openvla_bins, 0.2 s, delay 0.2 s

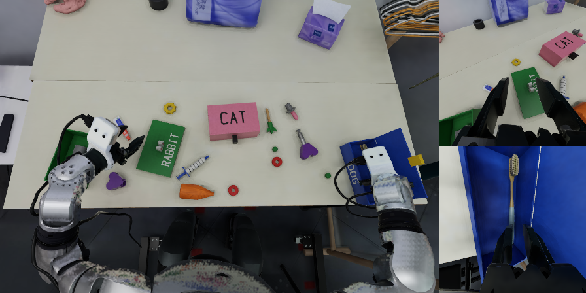R 443 89 662, 43 0 90, 86 -29 -41, 16. L -211 -31 576, 42 -53 74, 85 51 -11, 45. Camera 691, 3 -27 -96

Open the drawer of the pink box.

107 122 123 140 119 129 48 128 128 128 128 128 128 140
